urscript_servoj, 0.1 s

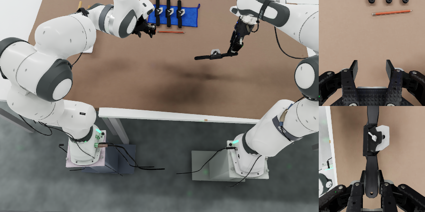R joints 54 -9 -44 -126 11 99 -76, 393 -283 157, -40 20 -89, 91 -4 -42, 24. L joints -10 -12 -26 -136 -12 143 -17, 465 138 156, 22 -19 -96, -12 -98 17, 57. Camera -299 25 1114, 37 2 -93, 7 -100 1
servoj([0.9473, -0.1502, -0.7661, -2.1948, 0.1921, 1.7351, -1.3267]) # right
rq_move(186) # right
servoj([-0.1830, -0.2011, -0.4610, -2.3796, -0.2172, 2.4922, -0.2910]) # left
rq_move(90) # left

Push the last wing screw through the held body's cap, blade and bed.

rq_move(255) # right
servoj([-0.1763, -0.2811, -0.4427, -2.4668, -0.2049, 2.5457, -0.2618]) # left
